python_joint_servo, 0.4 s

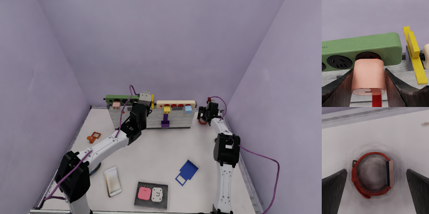R joints -6 144 120 -13 2 1, 651 -388 56, 78 -13 -61, -17 -99 -1, 86. L joints -35 107 89 13 -40 11, 514 85 312, 99 8 -7, 6 -97 -22, 43. Camera -46 -24 880, 69 -1 -72, 1 -100 3
right.servo_j([-0.110, 2.519, 2.087, -0.231, 0.038, 0.020])
right.gripper.move(0.086)
left.servo_j([-0.615, 1.872, 1.557, 0.227, -0.700, 0.184])
left.gripper.move(0.043)

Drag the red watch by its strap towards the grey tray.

right.gripper.move(0.087)
left.servo_j([-0.620, 1.895, 1.550, 0.231, -0.705, 0.192])
left.gripper.move(0.000)
